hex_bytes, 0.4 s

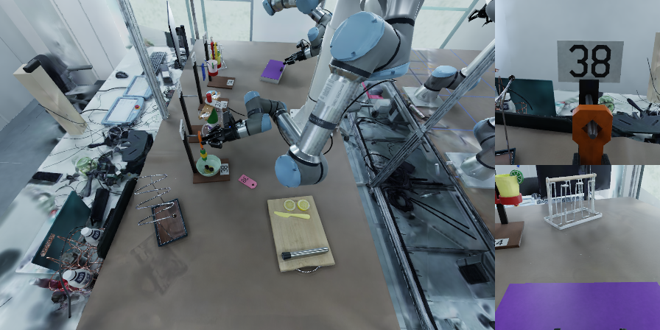R 322 878 1686, -81 52 29, 33 0 94, 54. L -191 744 687, -95 31 -11, -11 -1 99, 22. Camera 996, 2 80 59, 100 -2 0

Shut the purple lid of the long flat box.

8008008008008008006208027F8832800800800FFB
